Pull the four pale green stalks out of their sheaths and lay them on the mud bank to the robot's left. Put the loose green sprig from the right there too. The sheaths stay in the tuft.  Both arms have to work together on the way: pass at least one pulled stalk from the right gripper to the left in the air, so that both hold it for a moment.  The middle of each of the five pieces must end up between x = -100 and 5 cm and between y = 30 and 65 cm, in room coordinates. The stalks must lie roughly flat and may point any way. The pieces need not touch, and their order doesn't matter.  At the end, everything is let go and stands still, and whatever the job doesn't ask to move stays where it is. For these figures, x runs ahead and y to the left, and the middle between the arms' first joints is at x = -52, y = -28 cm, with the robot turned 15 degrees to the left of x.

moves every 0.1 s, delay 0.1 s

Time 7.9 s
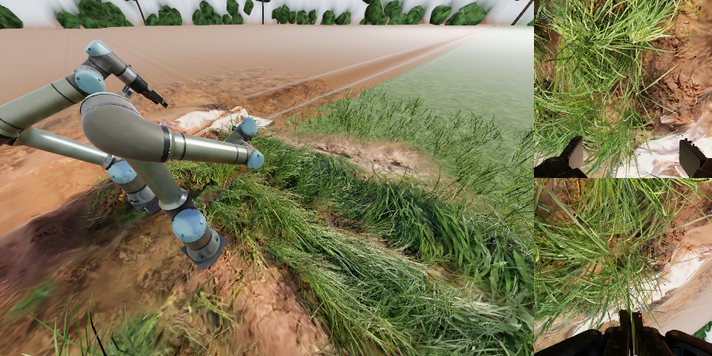C546 R454629472471557577416447507006 L343591490529587539417502556087

L505501501500502500500
L519504504501507501500
L540509508502514502500
L560515511503522503500
L577521511504528503500
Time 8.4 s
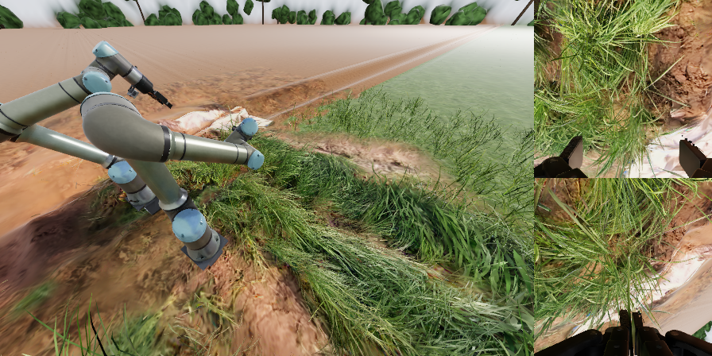C546 R454629472471557577416447507006 L352592492533587538424500565087

L589528509506533503500
L598534504508536503500
L601541498509539502500
L602546491509540502500
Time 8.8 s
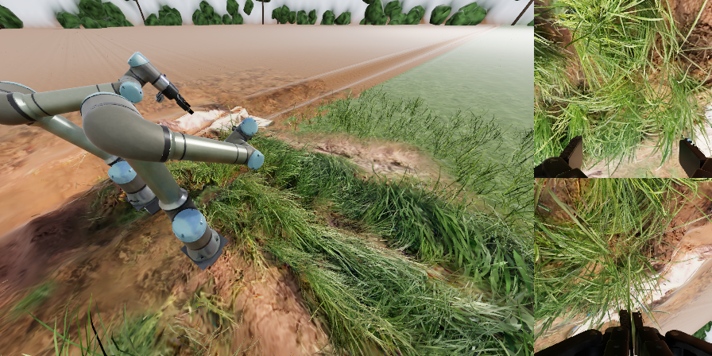C546 R454629472471557577416447507006 L381601495542586530453493588087

L598550484510540501500
L591551478510538500500
L580549474510535498500
L567548473509531498500
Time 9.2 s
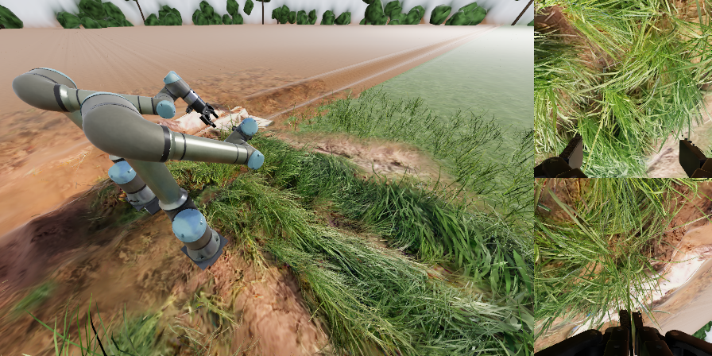C546 R454629472471557577416447507006 L421620488554583514507479597087

L554542474509526498500
L538533479507519499500
L523521486504512499500
L509510494501505500500
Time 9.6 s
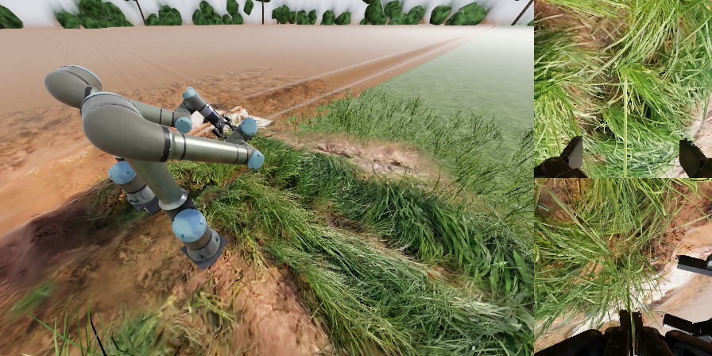C546 R454629472471557577416447507006 L439634480559580505535468588087

L502503498
hold
hold
hold
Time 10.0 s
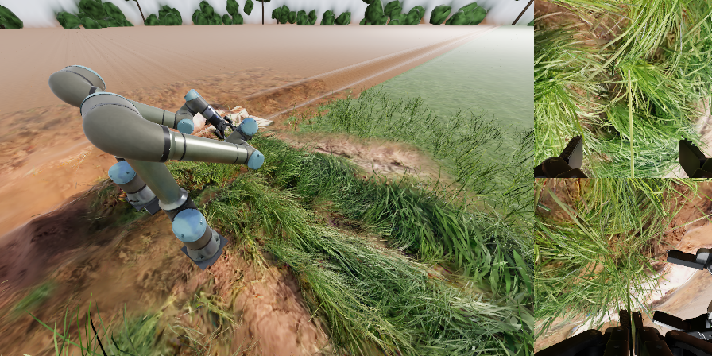C546 R454629472471557577416447507006 L441636479559580504537468587087

L508509501
L521526503498498501500
L526533504497498501500
L516522502497498500500
L505506500
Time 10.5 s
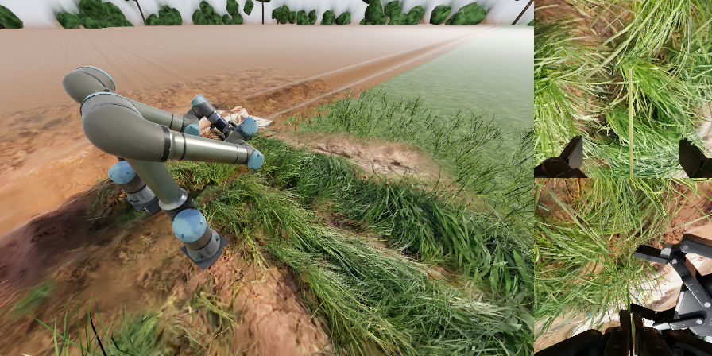C546 R454629472471557577416447507006 L447644480559581503536470588087

hold
hold
hold
L500500500500500500460
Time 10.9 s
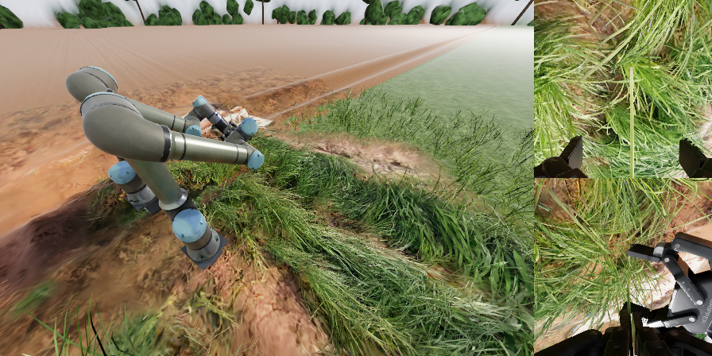C546 R454629472471557577416447507006 L448645480559581503536471589087

L500501500500500500460
L500501500500500500460
L500501500500500500460
L500501500500500501460
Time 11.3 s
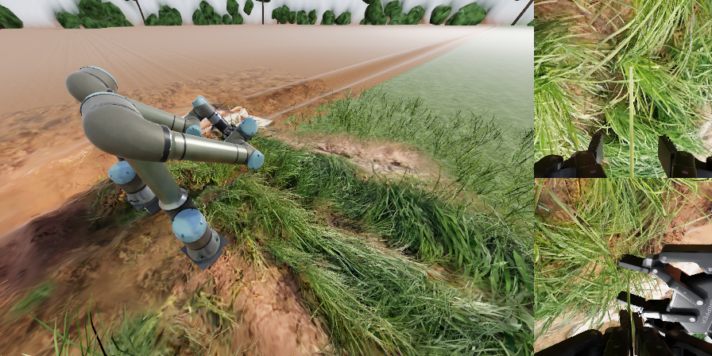C546 R454629472471557577416447507006 L448644480559580503536471589050

L500501500500500501460
L500500500500500500466
L501500500500500500482
L500500500500500500492
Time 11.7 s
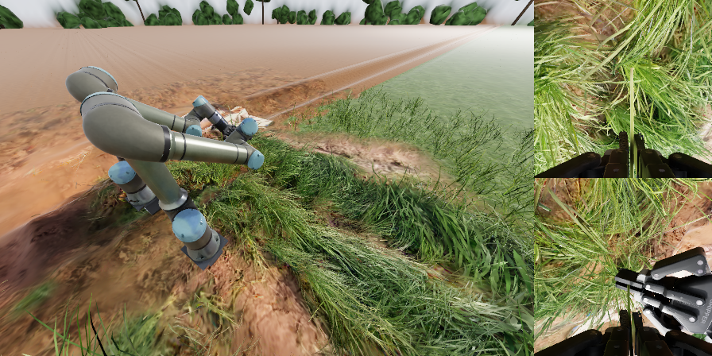C546 R454629472471557577416447507006 L448645480559581503536471589007

L500500500500500500494
L500500500500500500494
L500500500500500500495
hold
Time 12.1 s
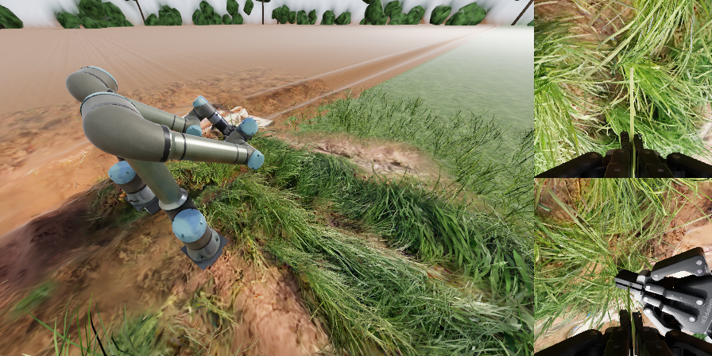C546 R454629472471557577416447507006 L448645480559581503536471589005

hold
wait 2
R500500500500500500540
R500500500500500500540
R500500500500500500540
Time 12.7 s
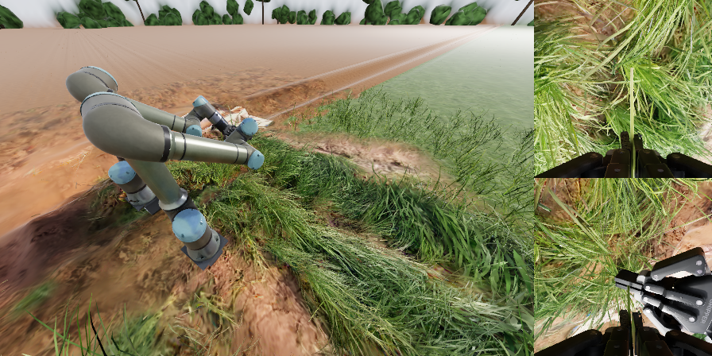C546 R454629472471557577416447507011 L448645480559581503536471589005

R500500500500500500538
R500500500500500500526
R500500500500500500514
hold
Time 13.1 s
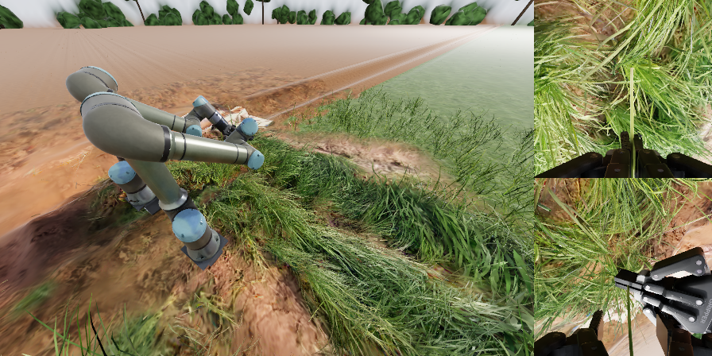C546 R454629472471556577416447507054 L448645480559581503536471589005

hold
hold
L496504509500499501495
L484515532500494505495
L465531566500486511495
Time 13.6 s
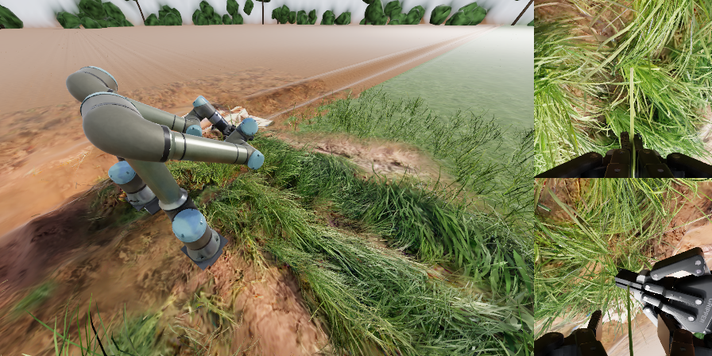C546 R454629472471556577416447507055 L447646482558581503535471589005

L440546596499479517495
L413557615497473522495
L436539577498482515495
L418543578497480517495
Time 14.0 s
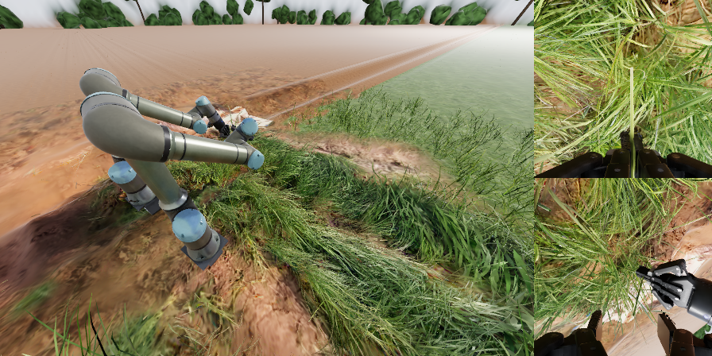C546 R454629472471556577416447507055 L424662515537592514516479596005

L387552585495476520495
L400545574495479518495
L390542560493479518495
L365546556491477520495
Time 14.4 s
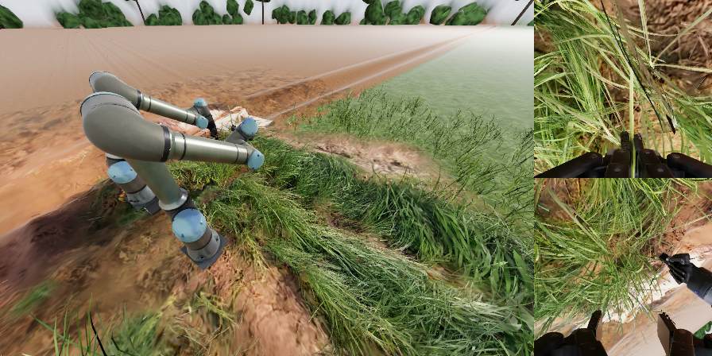C546 R454629472471556577416447507055 L390678542511598515495485599005

L381540548492479517495
L383535530491482516495
L371535520489480517495
L388530516491483514495
